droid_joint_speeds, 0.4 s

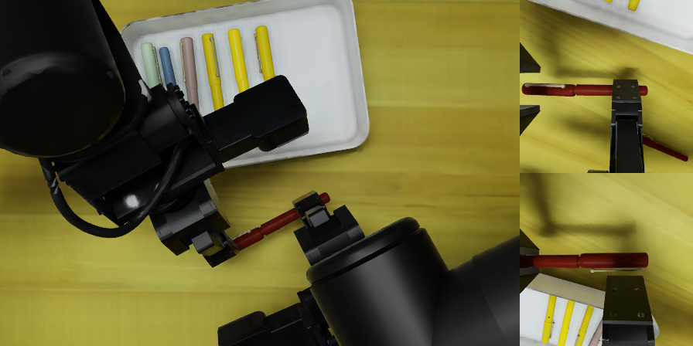R joints -89 -21 125 -134 -67 68 -37, 271 -42 79, 41 21 -89, 78 42 47, 12. L joints -84 32 -107 -103 110 67 4, 246 56 107, -42 -23 -88, -77 -42 48, 32. Camera 300 2 698, 2 2 -100, 0 -100 -2

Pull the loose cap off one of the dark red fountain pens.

[0.00, 0.00, 0.00, 0.00, 0.00, 0.00, 0.00, 1.00, 0.09, -0.02, -0.03, -0.01, -0.08, -0.08, 0.02, 0.70]
